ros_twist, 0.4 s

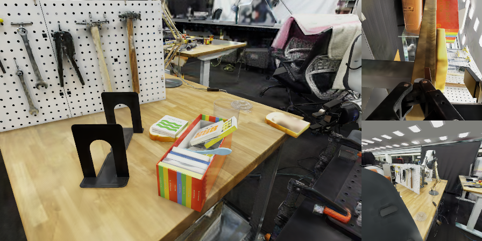R 302 -286 13, 42 91 -6, 1 6 100, 50. Camera 132 528 392, 65 -59 -48, -68 -74 -1

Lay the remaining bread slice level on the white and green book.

twist: {linear: {x: 0.000, y: 0.000, z: 0.000}, angular: {x: 0.00, y: 0.00, z: 0.00}}
gripper: {position: 0.050}
